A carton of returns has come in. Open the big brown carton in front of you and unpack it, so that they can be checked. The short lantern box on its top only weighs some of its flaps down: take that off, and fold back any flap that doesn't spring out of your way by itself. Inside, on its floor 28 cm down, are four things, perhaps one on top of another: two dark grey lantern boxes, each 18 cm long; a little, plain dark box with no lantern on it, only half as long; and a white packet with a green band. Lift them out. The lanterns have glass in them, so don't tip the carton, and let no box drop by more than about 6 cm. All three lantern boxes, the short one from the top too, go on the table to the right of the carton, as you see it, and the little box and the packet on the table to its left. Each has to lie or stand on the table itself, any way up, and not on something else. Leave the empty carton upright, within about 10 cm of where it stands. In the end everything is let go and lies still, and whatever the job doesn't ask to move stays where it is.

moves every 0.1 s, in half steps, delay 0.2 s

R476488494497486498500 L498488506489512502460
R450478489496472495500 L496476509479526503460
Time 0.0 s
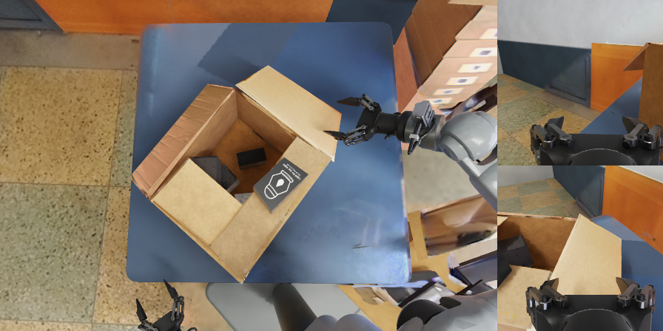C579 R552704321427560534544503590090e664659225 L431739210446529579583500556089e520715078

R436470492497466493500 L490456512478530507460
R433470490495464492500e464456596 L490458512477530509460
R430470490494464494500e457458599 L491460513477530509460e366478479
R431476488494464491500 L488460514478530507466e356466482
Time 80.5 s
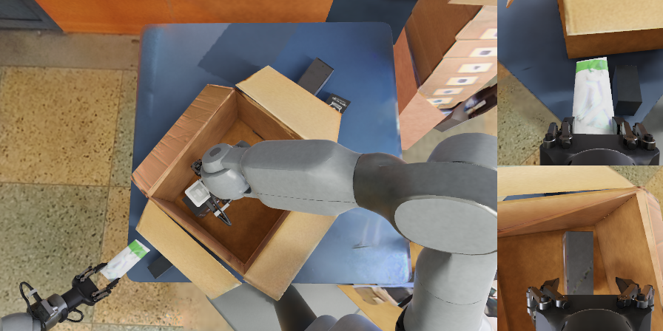C579 R474723278479598503435484574089e557588262 L401759219547578542567500426053e414652133

R491570506492500487500 L523556534
R496546507495500492500e476544525 L513532520
R498542503495500492500e484544525 L512528518
R493540503494500494500 L509532523
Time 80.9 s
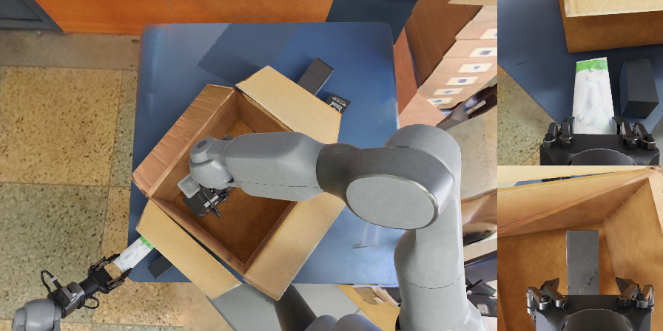C579 R472736280486599497434493575089e548598267 L405771225547578542567500426053e415660139

R495544504495500492500 L518534524
R498528499497500493500 L507518514
R500524500e496526514 L503516509
R502524501e502528518 L501518510
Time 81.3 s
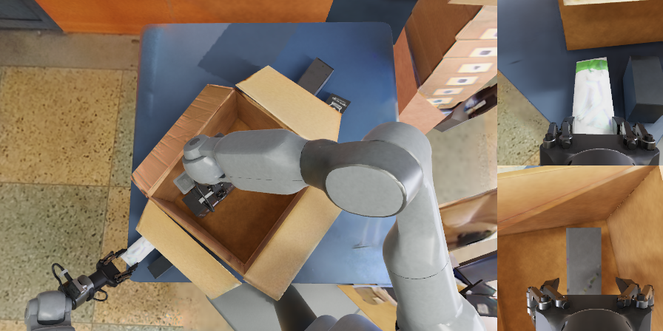C579 R470743280490599494434498575089e545605271 L408777228547578542567500426053e416663143

R503526499 L505520508
R502520501 L502516508
R502518501 L502514508
R502516501498500499500 L502512508e503518502
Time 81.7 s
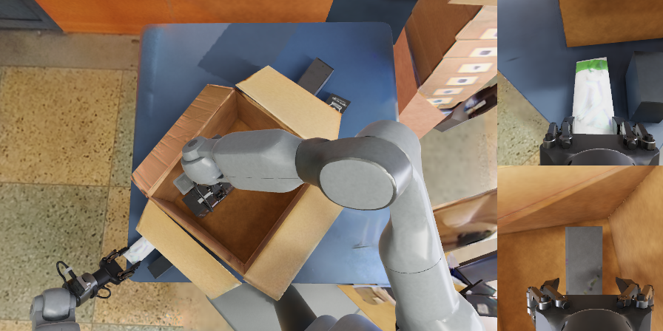C579 R470747280491599494434499575089e544609273 L408781229547578542567500426053e417666145

R503516499 L503512507e504518501
R502516501 L503512507
R503512499 L501508503
R503508499e503512507
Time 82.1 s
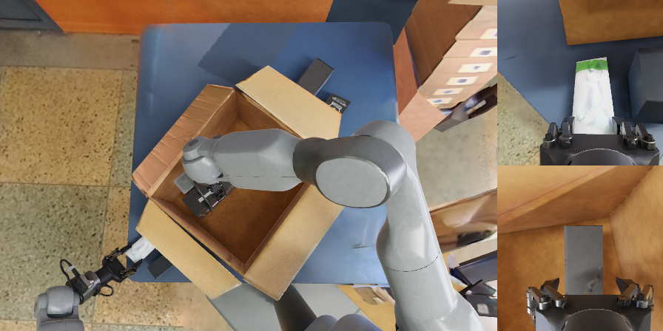C579 R470749281491599493434499575089e543611273 L409783230546578543567500426053e417669146

R503504499e503510507
R503504499
R504502501
R504502501
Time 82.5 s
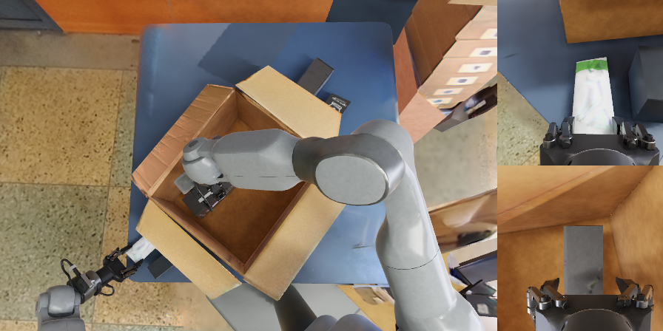C579 R470750281491599493434499575089e543613274 L409784230546578542567500426053e418669146

hold
hold
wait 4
R502526497 L500498500500500500538
R506552494500502500500 L500496500500500500538
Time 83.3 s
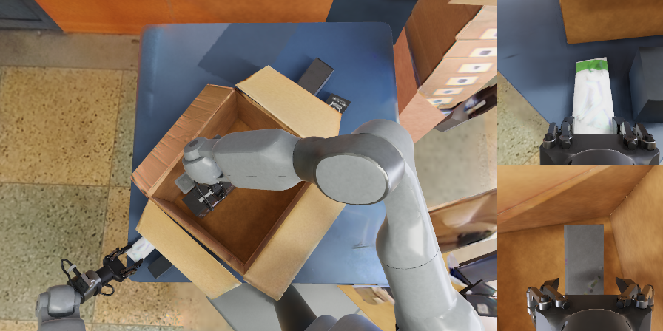C579 R470750281491599493434499575089e543613274 L409784231546578543567500426053e418669146

R505568492 L500494500500500500532
R501570491 L498492499500500500513
R495572492 L489470491
R495572492e482562512 L482446484
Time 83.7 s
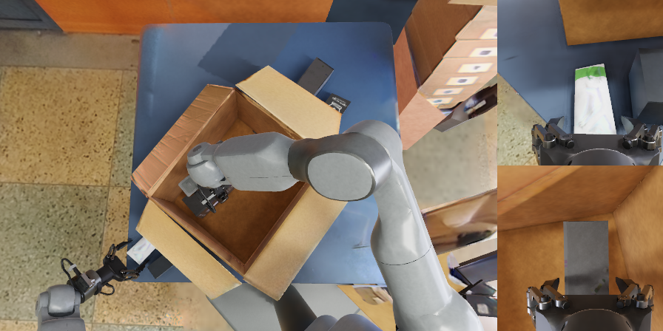C579 R471760280491599494435499576089e541619276 L409783231547577543567500426088e417669146

R499544494e495542511 L475444476
R499516494 L478456471
R496498502 L477464466
R498498503 L475464465
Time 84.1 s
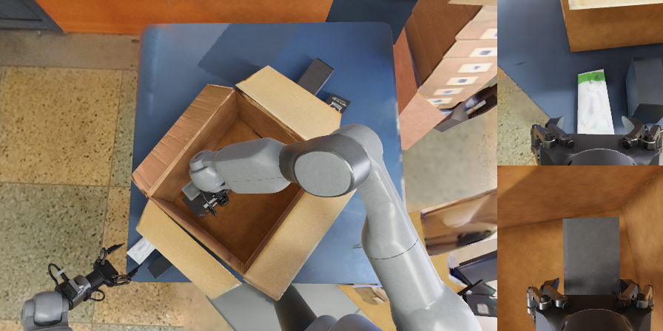C579 R471771278492599493434500575089e539628278 L406774228546577543567501426089e416663141

R498498503 L485478478
R498498503 L486482481
L488480478
L480478475
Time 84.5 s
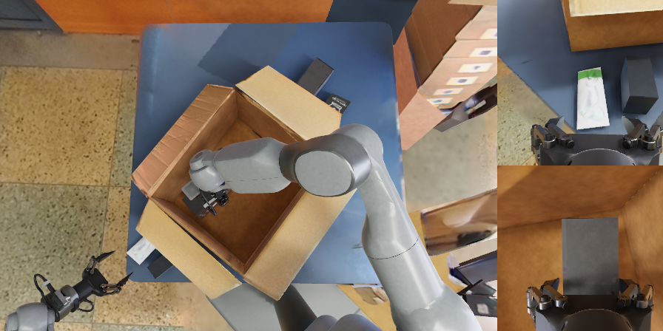C579 R470771279492599493434500576089e539628278 L402768223546577543567501426089e415660136

L491488485e499502483
L494492487e500504486
L493490488
L491490485
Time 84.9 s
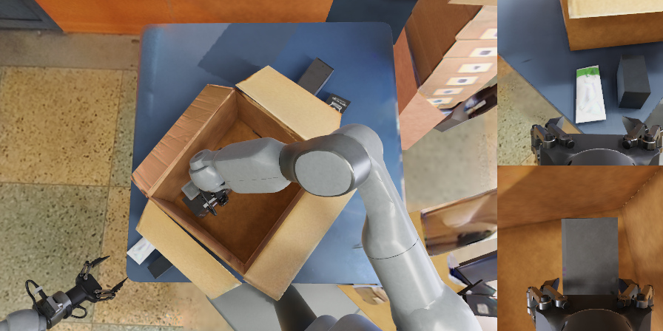C579 R470771279492599493434500576089e539628278 L399765220546578543567501426089e415659133

L490488489
L490488489
L492488490
L492488490
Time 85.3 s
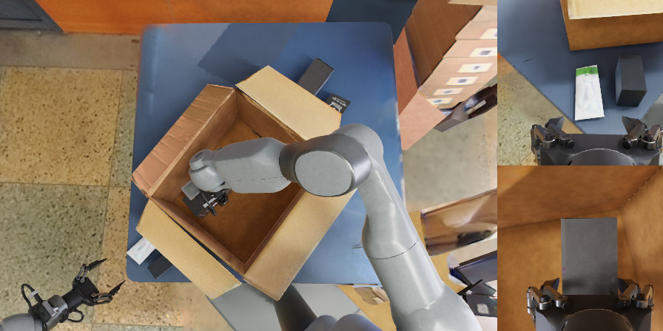C579 R470771279492599493434500576089e539628278 L398763218546578543567500426089e415658132

Re504508505 L495492492
Re504508505 L498496496
R501502496
R502502497
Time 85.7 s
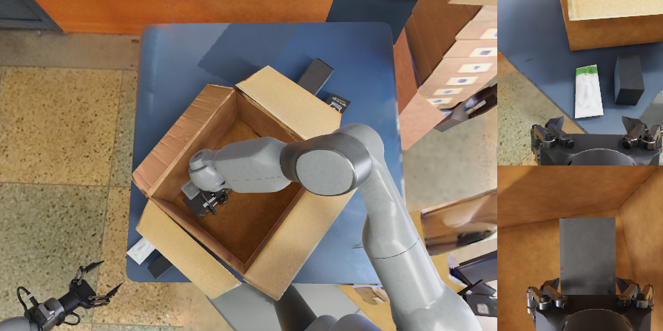C579 R470770279491599494434499575089e539628278 L396762217546578543567500426089e415657131

hold
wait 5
R500502500500500500460
R500502500500500500460
R500500500500500500460
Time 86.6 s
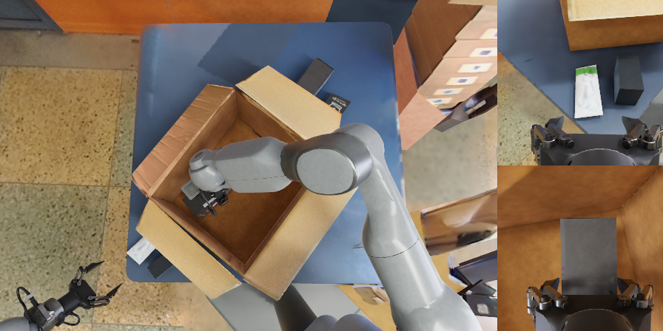C579 R470771279491599493434499576084e540628278 L397761216547578543567500426089e415657130

R500500500500500500460
R499500502500500500460
R499500502500500500460
R500470500
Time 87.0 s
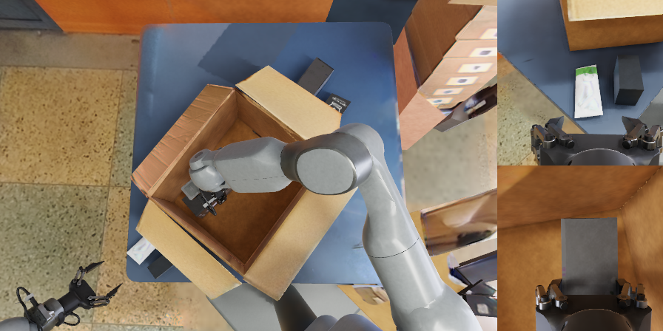C579 R470771279492599493434500576072e540628278 L397761216547578543567500426089e415657130

R500440500
R500402500502500504490
R504382498506500509490
R508372491507500512490
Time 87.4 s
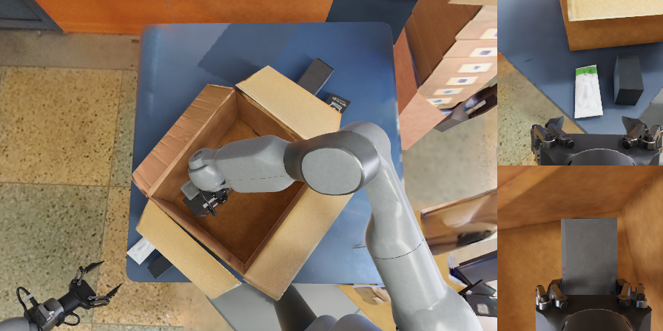C579 R472764278492599493434500575072e542623278 L397761216547578543567500426089e415657130

R509372489507500512490
R508372491507500512490
R508372491507500512490e562406457
R510372492505500510490e557404446
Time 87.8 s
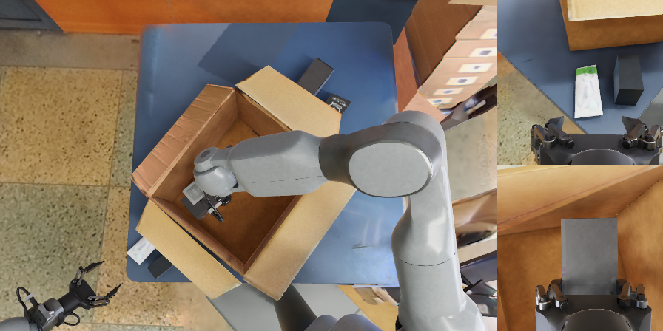C579 R474741276487599498435493575072e554607275 L397761216547578543567500426089e415657130

R511372498508500510490
R509372497508500510490
R509374494506500509490
R513376502505500510490e565434433
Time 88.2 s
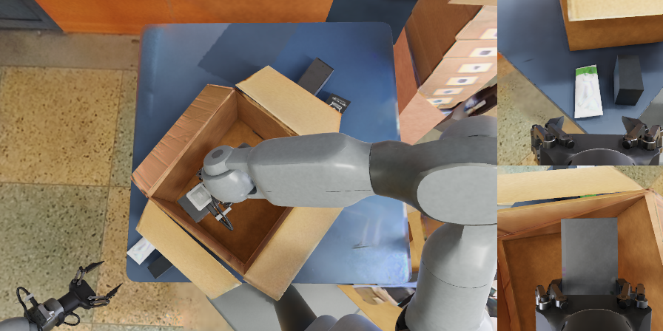C579 R477717274481598501435487575072e567590266 L397761216547578543567500426089e415657130

R523378513507500512490e569436428
R537408539509508508490
R539438547506514506490
R529470533501510503490
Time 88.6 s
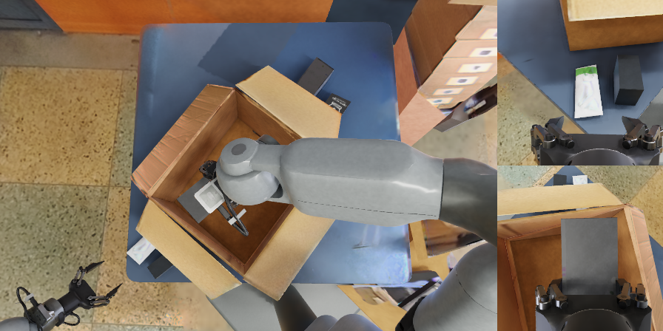C579 R482695275475597504437480575072e579579256 L397761216547578543567500426089e415657130

R527482535501510503490e519482472
R539488547501516503490e520482470
R549490561503518502490
R545492556501516503490
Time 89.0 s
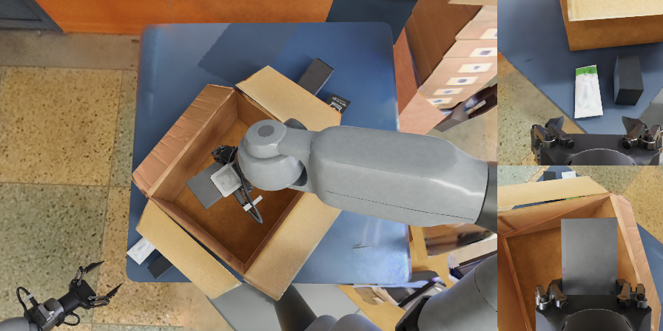C579 R489690282474596507444479580072e587577252 L397761216547578543567500426089e415657130

R545494556501516503490
R545492556501516503490e522494485
R545492558499516504490e518492483
R546490561501516503490
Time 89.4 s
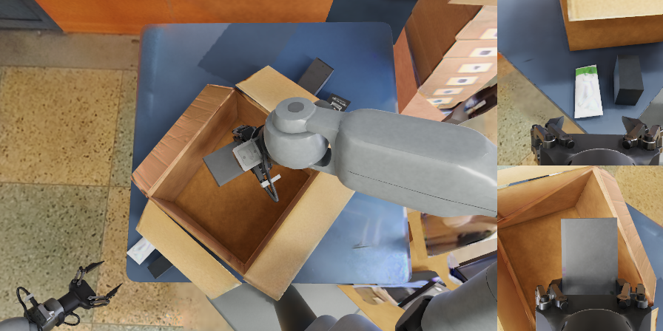C579 R498690293474596510453478586072e593577251 L397761216547578543567500426089e415657130

R545492558501514503490
R544492557501514503490
R545492558501516503490
R544492557501516503490
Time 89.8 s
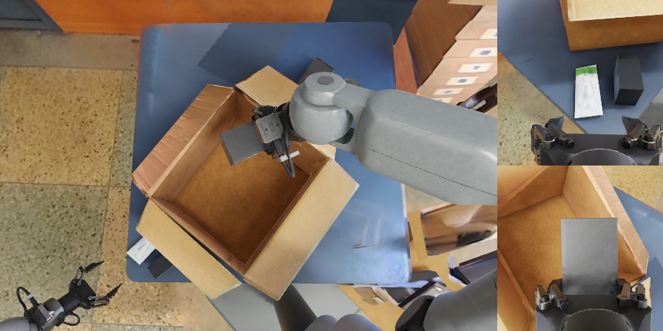C579 R508689304474596513463478590072e597577250 L397761216547578543567500426089e415657130

R545494556501516503490
R545494556501514503490
R547492557501514503490
R544492557501516506490
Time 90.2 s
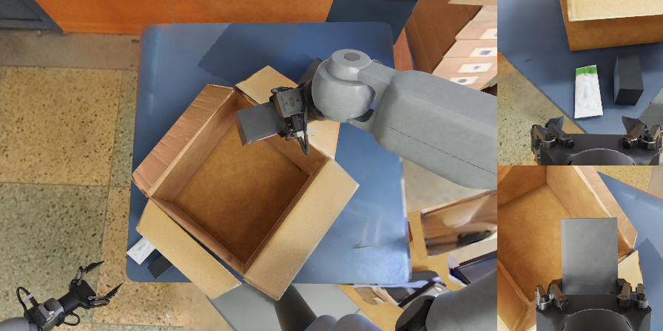C579 R517689315475596515473478594072e601579251 L397761216547578543567500426089e415657130

R544492557501516506490
R545494558501514503490e532524516
R545492558501514503490e533528519
R542494556499516504490
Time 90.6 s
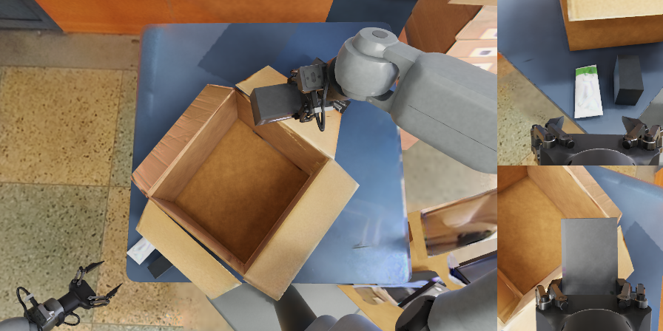C579 R527689326475595518483477596072e605581253 L397761216547578543567500426089e415657130

R543494555499516504490
R547494557501516503490
R548496558501516503490e524528518
R547496557501514503490e526532522
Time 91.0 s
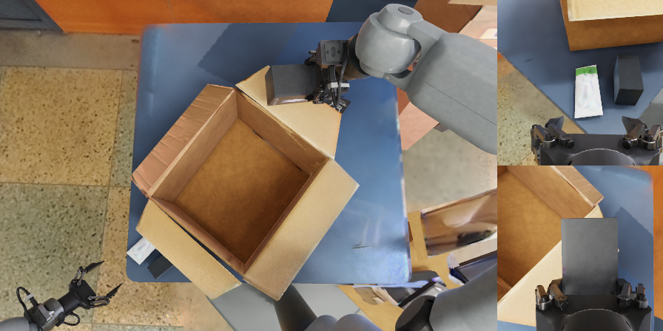C579 R536688337475595521494477597072e610586256 L397761216547578543567500426089e415657130

R540496555499514504490
R542496556501516503490
R547496557499516502490
R546498554499514502490e515530522
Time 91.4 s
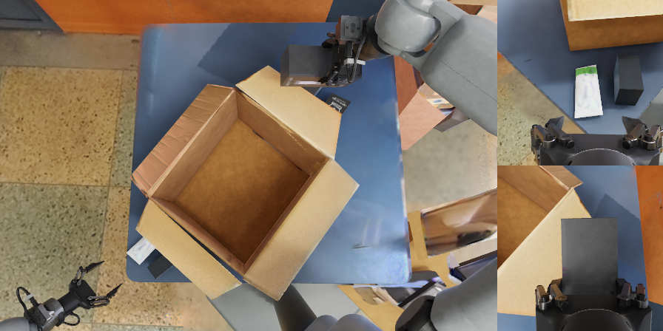C579 R545688349477594523504477597072e613590259 L397761216547578543567500426089e415657130

R545496558501516503490e519534522
R540496555501516506490
R543496555501514503490
R543496555501514503490
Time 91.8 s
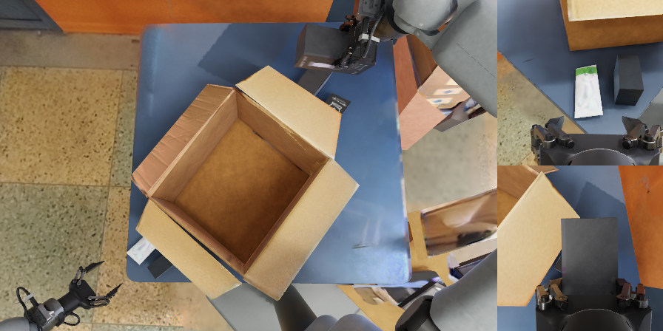C579 R555688360479594525515478596072e614595263 L397761216547578543567500426089e415657130

R547496557501514503490e502528523
R545496556501514503490e501530524
R545500556501518503490
R547506552501520503490
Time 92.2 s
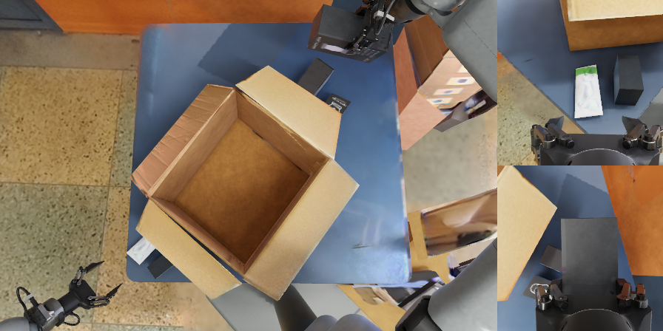C579 R564688370480594527525478594072e614599267 L397761216547578543567500426089e415657130

R548516543498520503490
R550526537496520502490
R547538526494516501490
R544548517493510500490e500536522
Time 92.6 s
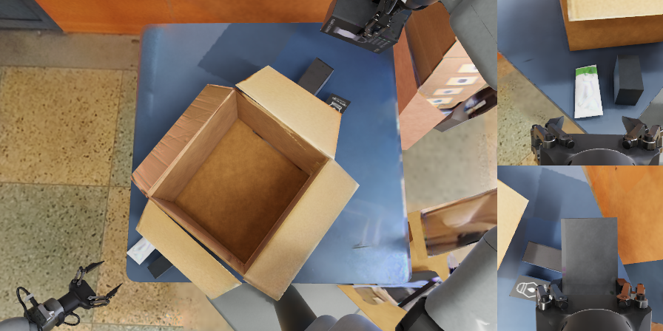C579 R574691380483594529538479590072e613605272 L397761216547578543567500426089e415657130

R538554504491508499490
R534558496493510500490
R526560486493510500490
R522562481490508501490
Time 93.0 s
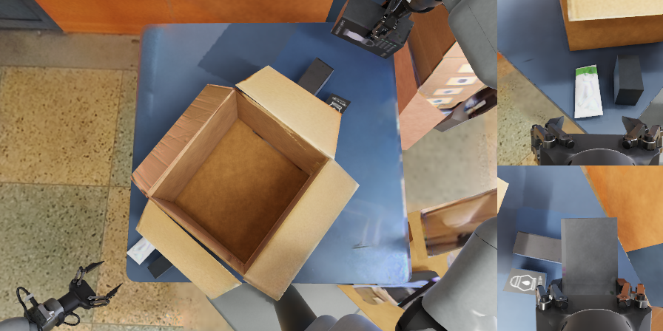C579 R583701382486596525545483588072e612611276 L396761216547578543567500426089e415657130

R521564478490508501490
R526564479491508499490
R523560479493508500490
R523560479493508500490
